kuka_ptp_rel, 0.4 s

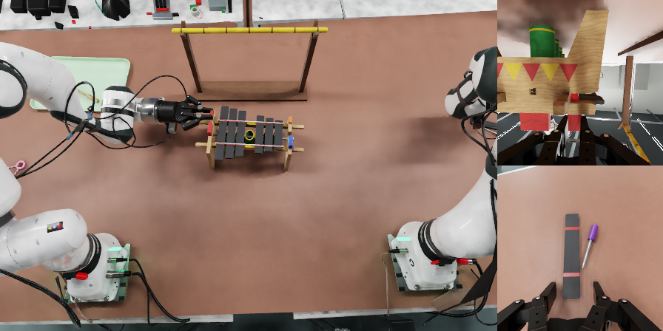R joints 9 36 -37 -129 -22 159 108, 448 -859 23, -16 -47 -87, -95 32 0, 57. L joints 15 41 -29 -125 -85 108 -20, 445 150 149, -10 -99 0, 99 -10 0, 20. Camera -90 16 1039, 36 1 -93, -3 -100 -2

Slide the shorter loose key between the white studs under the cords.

R: PTP_REL {A1 -0.20, A2 0.21, A3 0.32, A4 0.58, A5 0.65, A6 -0.86, A7 -0.65}
R: GRIP(15.0)
L: GRIP(0.0)
